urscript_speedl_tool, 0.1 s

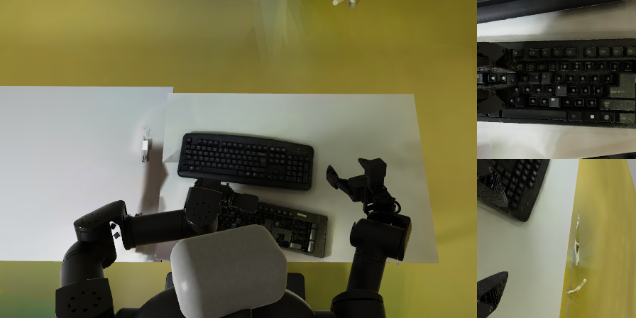R 323 1180 406, -21 59 78, 97 2 24, 92. L -79 1267 271, 0 100 0, -22 0 -98, 15. Camera 1301, -1 94 33, 100 1 0

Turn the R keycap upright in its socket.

speedl(in_tool([0.000, 0.000, 0.000, 0.00, 0.00, 0.00]), a=5) # right
rq_move(0) # right
speedl(in_tool([-0.005, 0.005, -0.031, 0.01, 0.00, 0.05]), a=5) # left
rq_move(244) # left
